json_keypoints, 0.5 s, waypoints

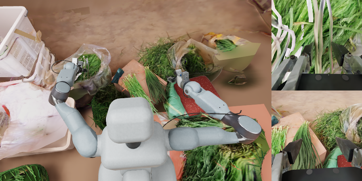R 548 -333 500, 79 21 -57, 25 -97 -1, 74. L 771 424 350, 55 -8 -83, -14 -99 0, 39. Camera -141 -15 1505, 49 -2 -87, -8 -100 -2
{"right": {"points": [453.3, -358.4, 568.3, 536.5, -287.4, 500.2, 560.3, -378.5, 499.4]}, "left": {"points": [705.6, 432.7, 450.0, 767.4, 394.3, 350.0, 775.5, 452.9, 350.1]}}

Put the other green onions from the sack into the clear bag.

{"right": {"points": [453.2, -358.6, 568.2, 536.4, -287.2, 500.0, 560.4, -379.3, 499.3]}, "left": {"points": [707.4, 433.1, 449.2, 770.0, 398.0, 349.4, 777.3, 451.0, 349.6]}}
